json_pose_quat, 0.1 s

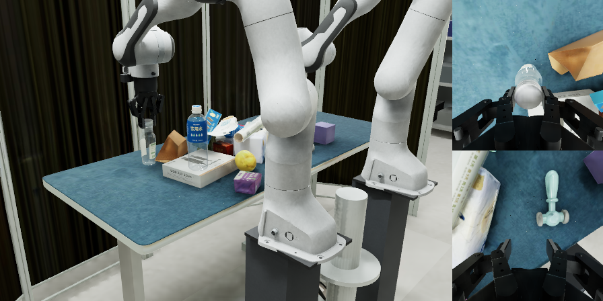R 345 -195 133, -1 -1 -100, -58 -81 1, 52. L 594 267 171, 1 1 -100, 4 -100 -1, 36. Camera -605 1005 564, 69 -64 -34, -68 -74 0
{"right": {"position": [0.345, -0.195, 0.133], "rotation": [0.007, 0.952, -0.306, -0.002], "gripper": 0.052}, "left": {"position": [0.594, 0.267, 0.171], "rotation": [0.005, -1.000, -0.021, -0.006], "gripper": 0.036}}

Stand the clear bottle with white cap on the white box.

{"right": {"position": [0.322, -0.150, 0.147], "rotation": [-0.001, 0.939, -0.343, 0.000]}, "left": {"position": [0.587, 0.264, 0.200], "rotation": [-0.003, -1.000, -0.018, 0.002], "gripper": 0.000}}
